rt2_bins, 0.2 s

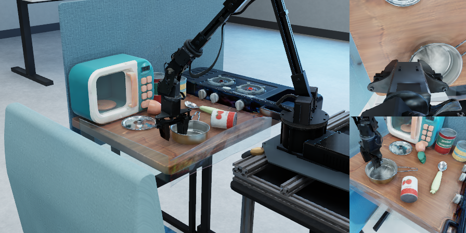R 270 132 24, 2 0 -100, -11 -99 -1, 37. Camera -482 771 464, 71 -60 -37, -65 -76 0

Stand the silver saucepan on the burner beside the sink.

0 128 128 128 128 128 128 99
